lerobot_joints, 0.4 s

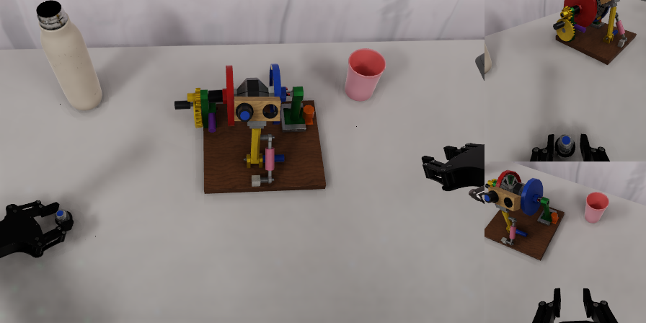R joints 58 68 -55 -112 95 51 -23, 500 -233 201, 62 26 -74, 38 -92 0, 27. L joints -37 63 60 -64 -57 -6 -46, 527 305 34, 56 -66 -50, -76 -64 0, 32. Camera 172 42 774, 51 -3 -86, -6 -100 0
{"right_j1.pos": 57.8, "right_j2.pos": 68.0, "right_j3.pos": -54.6, "right_j4.pos": -112.3, "right_j5.pos": 94.8, "right_j6.pos": 51.1, "right_j7.pos": -23.2, "right_grip.pos": 39, "left_j1.pos": -37.2, "left_j2.pos": 62.7, "left_j3.pos": 59.8, "left_j4.pos": -64.4, "left_j5.pos": -57.1, "left_j6.pos": -6.2, "left_j7.pos": -45.5, "left_grip.pos": 46}

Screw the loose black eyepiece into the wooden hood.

{"right_j1.pos": 57.8, "right_j2.pos": 68.0, "right_j3.pos": -54.6, "right_j4.pos": -112.3, "right_j5.pos": 94.8, "right_j6.pos": 51.1, "right_j7.pos": -23.2, "right_grip.pos": 40, "left_j1.pos": -37.5, "left_j2.pos": 62.3, "left_j3.pos": 59.9, "left_j4.pos": -63.6, "left_j5.pos": -56.8, "left_j6.pos": -6.2, "left_j7.pos": -46.1, "left_grip.pos": 0}
